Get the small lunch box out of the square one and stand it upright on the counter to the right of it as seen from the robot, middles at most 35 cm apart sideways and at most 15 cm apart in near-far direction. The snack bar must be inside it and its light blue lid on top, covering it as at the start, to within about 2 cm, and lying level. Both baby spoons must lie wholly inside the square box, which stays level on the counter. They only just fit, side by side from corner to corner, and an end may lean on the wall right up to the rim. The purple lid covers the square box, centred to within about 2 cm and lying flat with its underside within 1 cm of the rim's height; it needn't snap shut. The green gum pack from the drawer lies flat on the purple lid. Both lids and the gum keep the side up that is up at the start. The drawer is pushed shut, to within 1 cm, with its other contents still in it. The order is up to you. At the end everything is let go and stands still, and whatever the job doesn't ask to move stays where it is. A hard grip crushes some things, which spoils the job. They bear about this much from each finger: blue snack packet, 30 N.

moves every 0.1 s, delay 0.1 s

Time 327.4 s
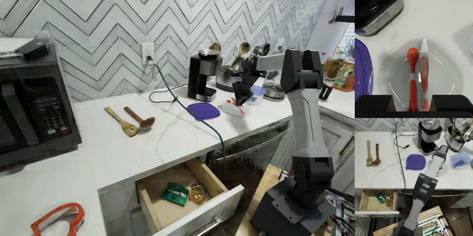C532 R590605460488589543596499528013

R504502508513504503490
R503501505512503503490
R504501504511503503490
R503501504508503502490
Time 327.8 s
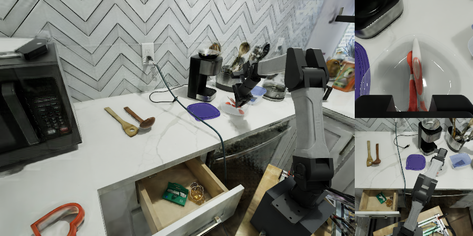C532 R590607461487585552596498527013

R503501502505503502490
R503501500502503502490
R503500499501503502490
R503500498501503502490
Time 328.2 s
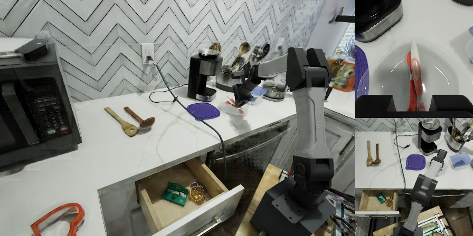C532 R590607462487582555596497527013

R503499498501503502490
R503499497
R502499497
R502498497
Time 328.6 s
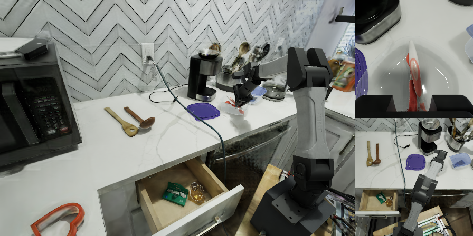C532 R590608462487581557597498525013

R502498496
R502498497
R501498497
R501498498
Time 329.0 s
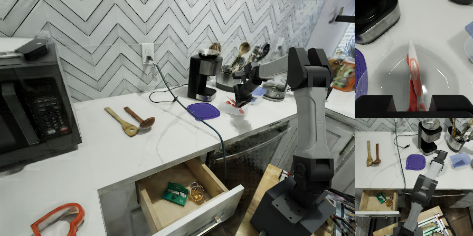C532 R590608462487581557597499525013

R501498498
R501498498
R501499498
R501499498
R501499498
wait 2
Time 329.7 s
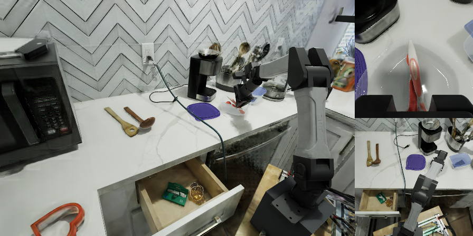C532 R590608461487582556597499524013

hold
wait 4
R500499501500500499514
R500499501500500499507
R499499501500499500507
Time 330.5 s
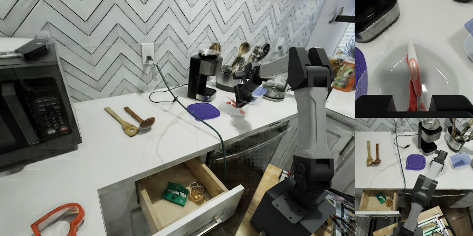C532 R590608460487582555597499524025

R499498504501499500495
R499497505
R499496506
R499497506
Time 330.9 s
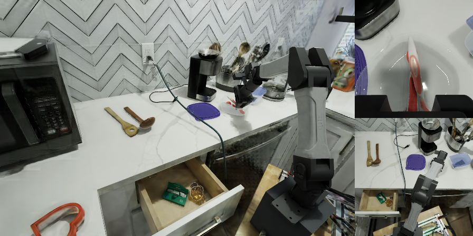C532 R590608460487583555597499524019

R499497506
R499472508508500500500
R499447511514500500500
R499435512516500501500
R498430512517500501500
R498437511516500501500
R498448510513500501500
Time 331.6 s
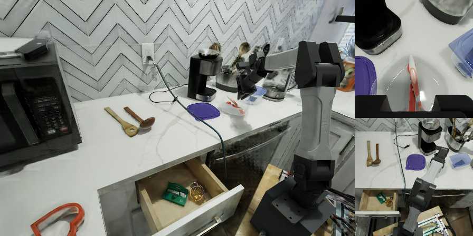C532 R590592462486575565597497524019

R492464505507505503500
R486474503502510505500
R483488498496515507500
R478499495492518508500
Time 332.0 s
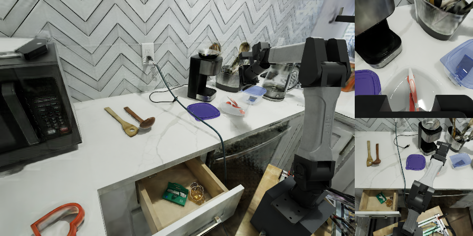C532 R589581465488569571598497520019

R475512492488521508500
R476525491485524508500
R477532490484527507500
R479535488483528506500
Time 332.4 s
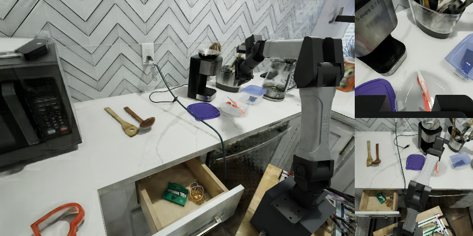C532 R580577464493571570600506504019

R480530487485529505505
R480523488487529505505
R481519488490529504500
R482519488491529503500
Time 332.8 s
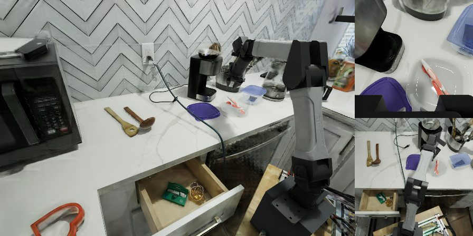C532 R573580462504578562597512480024

R484524486491529501500
R485527486491528500500
R488531485492527498500
R491532485492525497500
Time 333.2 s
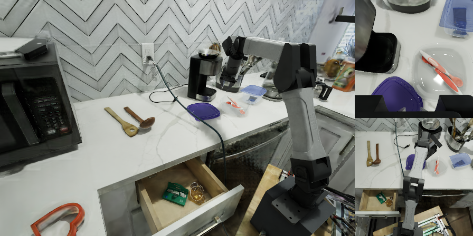C532 R565581458516582555588513454024

R493530487494523496500
R494527491496520496500
R493531492496519495500
R492536493496519494500
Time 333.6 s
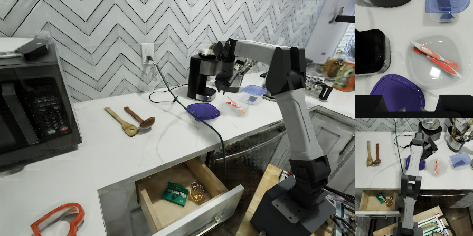C532 R562584456526583550580511440024

R495542494494515494500
R499545494493510494500
R503542494493507494500
R504536497494505494500
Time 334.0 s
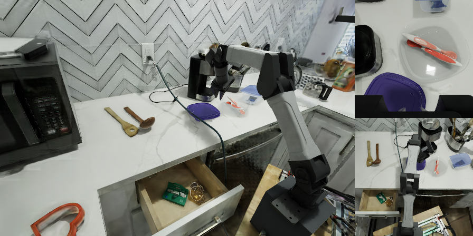C532 R560592454534583543573506432024

R503531497494504495500
R502531496494503495500
R501528497495502496500
R501526498496502496500
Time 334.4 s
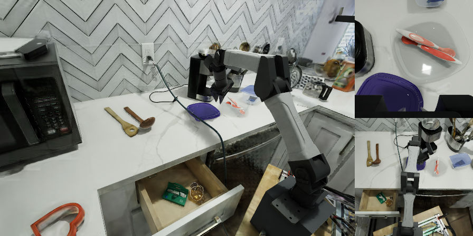C532 R561597454537584539571501430024

R501526498496502496500
R501529498495502496500
R501530498495502496500
R501526498496502496500
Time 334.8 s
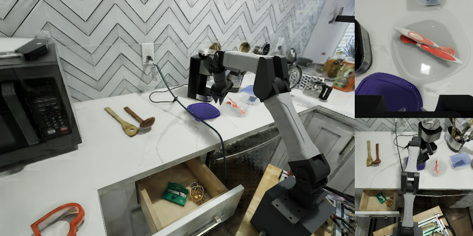C532 R561599453538584538571500430024

R500521498497502497500
R500518499498502497500
R500517499498502497500
R500517499498502497500
R500517499498501497500
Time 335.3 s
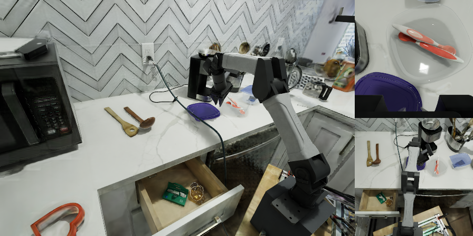C532 R561601453539584537571498429024

R500516498498501498500
R499511498
R499506499
R500504499
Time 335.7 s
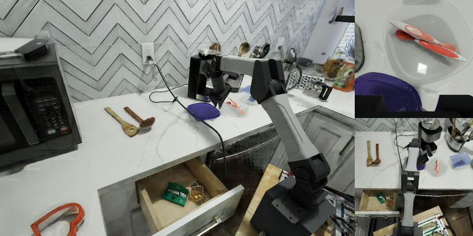C532 R561604453540584536570496429024

R500504499
R501504499
R500503500
hold
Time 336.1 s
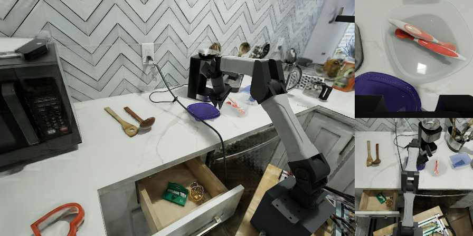C532 R561604453541584535570496429024

hold
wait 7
R501501499
R503503497499500500500
R503503496
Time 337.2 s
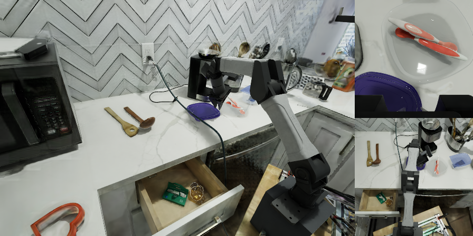C532 R561606453541584535570495429024

R504501496
R504502496499500500500
R504501496
R503498498499500500500
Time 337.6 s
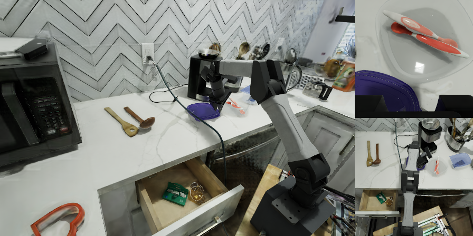C532 R562609451542585533570493429024

R502498499
R502500499
R502503498499500500500
R503505498498500499500
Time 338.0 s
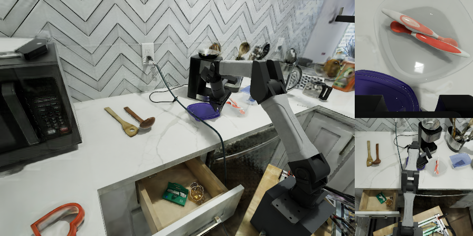C532 R562610451542585533570493429024

R503505497
R503508497497500499500
R503509497497500499500
R503509497497500499500
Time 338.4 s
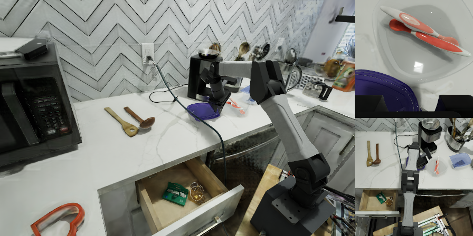C532 R562611451542585532570492429024

R503509497497500499500
R503508497497500499500
R500500500500500500500
hold
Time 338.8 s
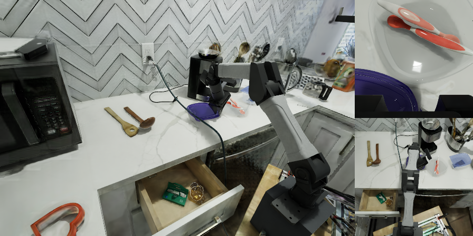C532 R562613451543585531570490429024

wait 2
R501500500500500500476
R501500500500500500476
R501500499500500500490
R501501499499500500494
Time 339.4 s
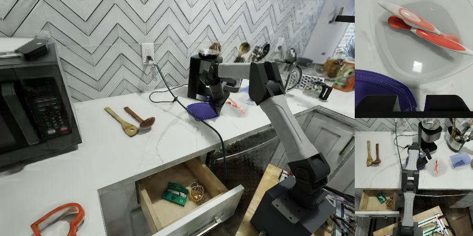C532 R562613451543585531570491429007

R501501499499500500494
R501500499499500500494
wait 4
R497482501503500502494
R493464503507500504494
R491452502510500505494
R489440502512500506494
R489423502516500508494
R491412502518500509500
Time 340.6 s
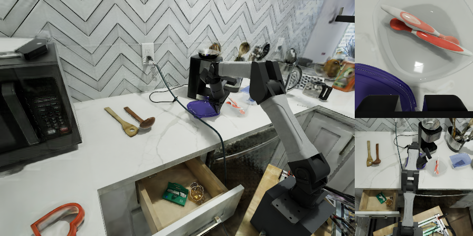C532 R561607451541584535570495429005

R494426502515501508500
R500432500514500507500
R505438499512499506496
R519446500509494504496
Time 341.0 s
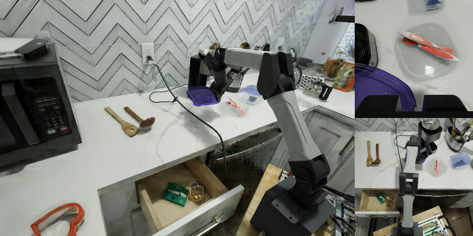C532 R559591453536582544570507429005

R531451502507488502496
R532460503506488501496
R536467508506485500496
R534472509506482499496
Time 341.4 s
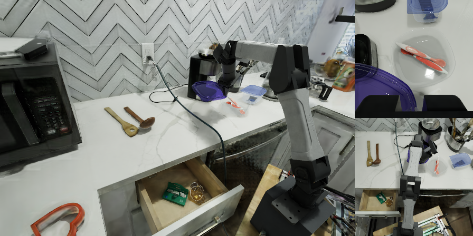C532 R570585452534581547575506435005

R530474507506480499496
R530469515507479499496
R530464523509478498496
R526463525510480498496
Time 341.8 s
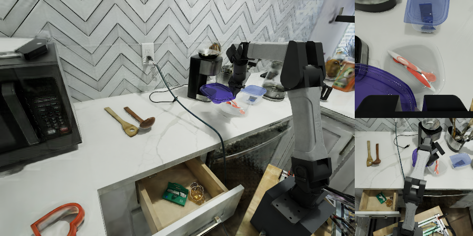C532 R580586454530582549584502445005

R527467526509480498496
R527471528507479497496
R520472526507481498496
R522479531506482497496
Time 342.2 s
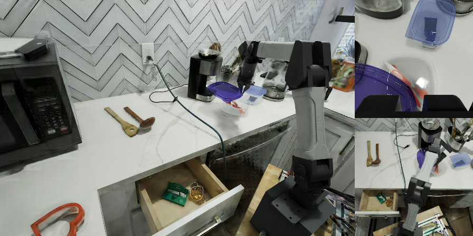C532 R592581461523580556592500461005

R523491532503481497496
R521499529501482497496
R527502526500482496496
R530500523499482495496
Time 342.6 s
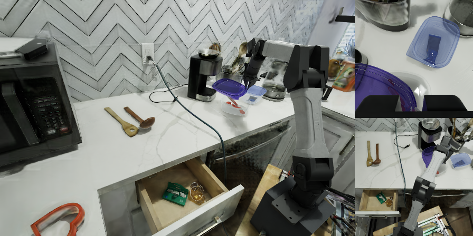C532 R601583469519579558596497473005

R524495518500484496496
R519503511498486497496
R514514503495487498496
R507523500493490500496
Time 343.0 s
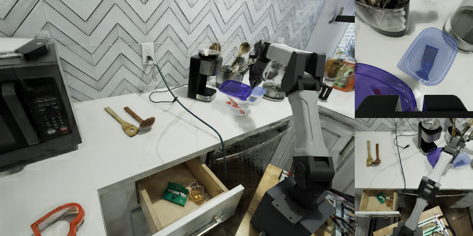C532 R609584475516578560598494483005

R502526499493492500496
R500517497494495501496
R499510498496496501496
R499505499498497501496
